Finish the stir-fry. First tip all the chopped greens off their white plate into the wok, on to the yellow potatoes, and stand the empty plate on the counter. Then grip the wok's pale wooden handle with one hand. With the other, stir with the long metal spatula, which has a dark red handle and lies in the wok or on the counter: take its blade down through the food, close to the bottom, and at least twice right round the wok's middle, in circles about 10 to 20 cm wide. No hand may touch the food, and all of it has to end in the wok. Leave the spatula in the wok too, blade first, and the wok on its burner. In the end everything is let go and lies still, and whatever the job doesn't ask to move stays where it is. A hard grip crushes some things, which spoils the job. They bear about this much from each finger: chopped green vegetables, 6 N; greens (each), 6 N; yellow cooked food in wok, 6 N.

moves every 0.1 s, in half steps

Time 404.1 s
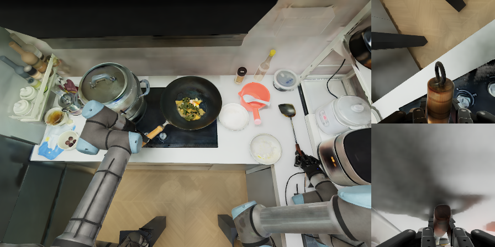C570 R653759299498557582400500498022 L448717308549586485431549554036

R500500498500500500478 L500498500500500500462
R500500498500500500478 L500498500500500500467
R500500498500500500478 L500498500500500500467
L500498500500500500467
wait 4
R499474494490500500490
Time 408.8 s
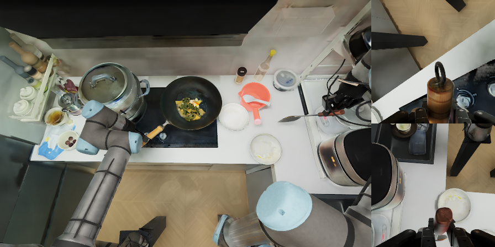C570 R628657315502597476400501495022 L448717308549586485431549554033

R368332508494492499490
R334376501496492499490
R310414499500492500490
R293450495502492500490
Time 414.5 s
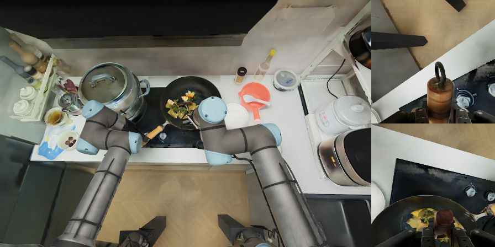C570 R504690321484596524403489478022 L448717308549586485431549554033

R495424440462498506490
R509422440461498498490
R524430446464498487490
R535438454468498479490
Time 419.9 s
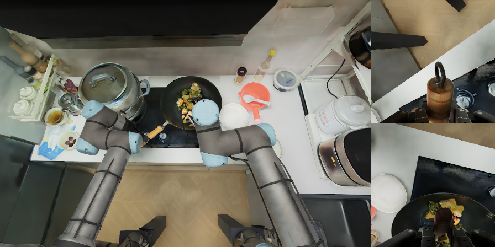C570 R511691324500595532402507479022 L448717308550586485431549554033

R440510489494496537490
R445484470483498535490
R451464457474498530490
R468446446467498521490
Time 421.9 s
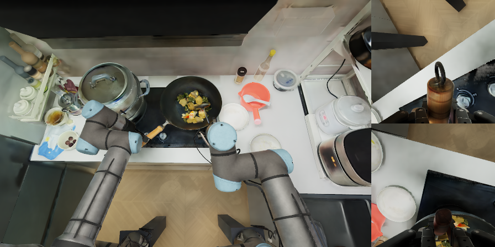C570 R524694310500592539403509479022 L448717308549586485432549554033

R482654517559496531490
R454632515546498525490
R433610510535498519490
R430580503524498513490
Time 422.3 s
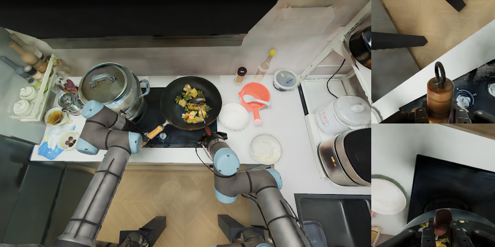C570 R520709313490581557402503480022 L448717308549586485431549554033

R431558496513498508490
R445538494507500505490
R458526492
R473516494
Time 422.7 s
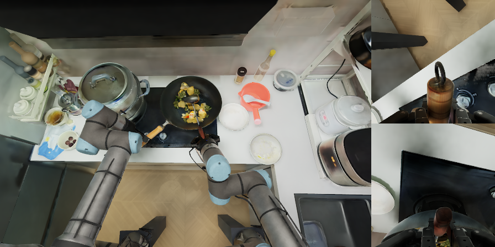C570 R513714313488578561402501479022 L448717308549586485431549554033

R483512495
R491508495
R495506497
R497506496
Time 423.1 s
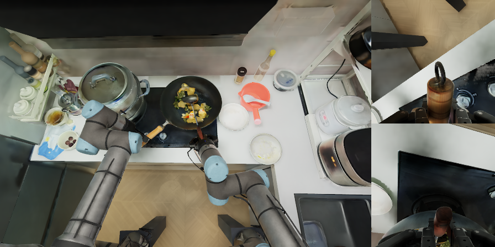C570 R511715312488578561402501480022 L448717308549586485431549554033

R498506498
R498506498
R500504498
hold
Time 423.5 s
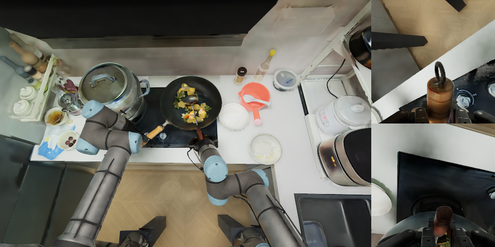C570 R511715312488578561402501480022 L448717308549586485431549554033

hold
hold
hold
R500500500500500500528 L500500500500500500529
R500500500500500500528 L500500500500500500529
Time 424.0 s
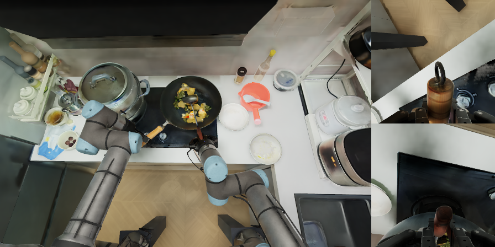C570 R511716312488578561402501480022 L448717308549586485431549554033

R500500500500500500528 L500500500500500500529
R500500500500500500528 L500500500500500500529
R500498500500500500526 L500500500500500500528
R500498500500500500510 L500500500500500500513
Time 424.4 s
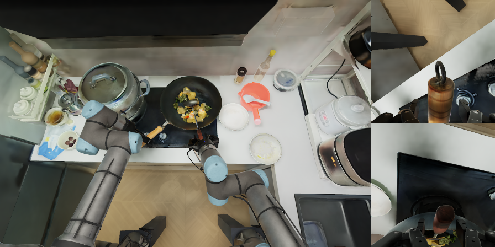C570 R511716312488578561402501479050 L448717308550586485432549554062

hold
hold
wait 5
R502484490 L490482503
R505470477 L479464505
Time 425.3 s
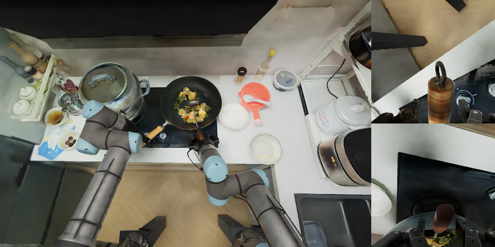C570 R511715312488578561402501479050 L448717308550585484432549554062

R509438454 L461430512
R514412433 L444400517
R517382414 L430368521
R521360402 L421342524
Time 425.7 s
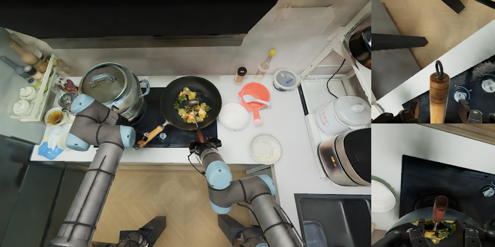C570 R512705305488578561402501479050 L442706310550585484432549554062

R519364410 L428348521
R516372421 L436360518
R512410444 L455400511
R509442464 L471436506
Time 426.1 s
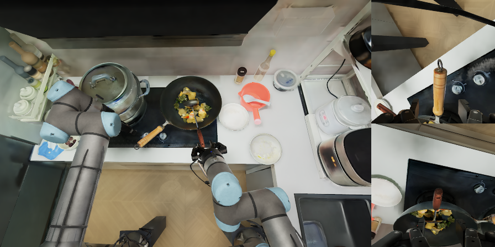C570 R514690296488578561402501479050 L435689312550585485432549554062

R505470481 L483466505
R503486491 L490484503
R501494496 L496494503
hold
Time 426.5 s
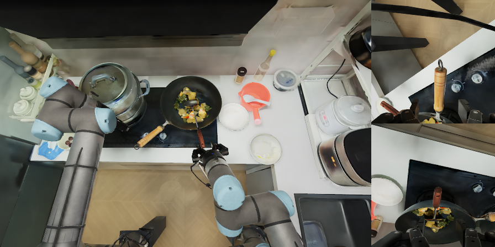C570 R515687294488578561402501479050 L433685312550585485432549554062

L502506500
L502508500
L502508500
L502508500
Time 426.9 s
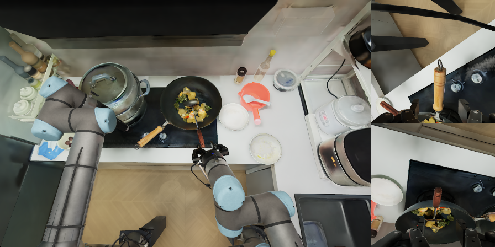C570 R515687294488578561402501479050 L433686313550586485432549554062

L502506498
hold
hold
hold
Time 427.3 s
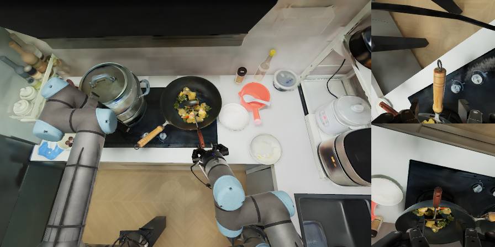C570 R515687294488578561402501479050 L433687312550585484432549554062

L500496500
L500496500
L500496500
L500496500
L500496500
L500496502
hold
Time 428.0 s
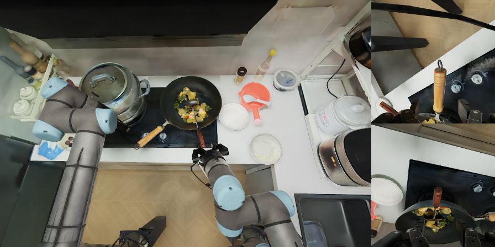C570 R515687294488578561402501479050 L433686312549586485432549554062

hold
hold
hold
hold
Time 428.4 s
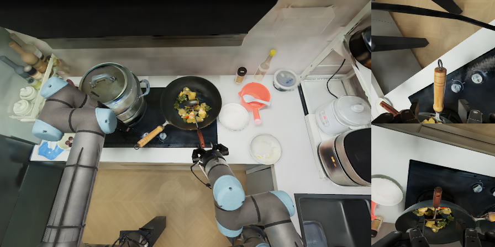C570 R515687294488578561402501479050 L433686312550586485432549554062

hold
hold
hold
hold
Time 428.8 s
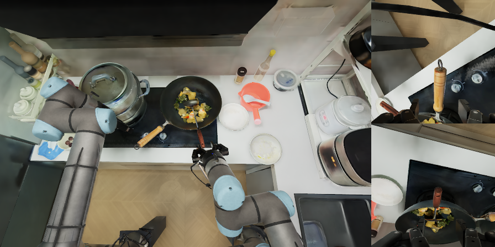C570 R515687294488578561402501479050 L433686312550586485432549554062

hold
hold
hold
hold
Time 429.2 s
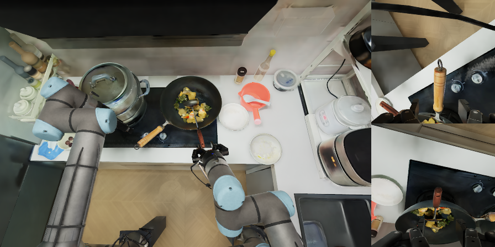C570 R515687294488578561402501479050 L433686312550585485432549554062

done
